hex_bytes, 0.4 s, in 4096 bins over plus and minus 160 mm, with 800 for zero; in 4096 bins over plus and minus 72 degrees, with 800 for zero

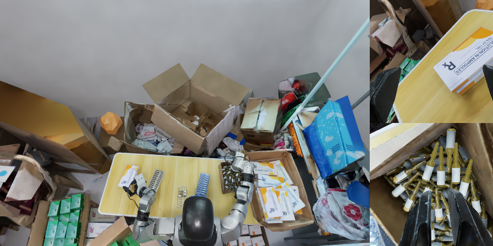R 297 1124 431, 8 97 22, 91 2 -42, 14. L -321 1105 338, -79 36 50, 62 48 63, 81. Camera 1249, 0 82 57, 100 0 0

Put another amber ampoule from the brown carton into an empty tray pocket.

7EC82091D7FB800802D6F800800800800800800006
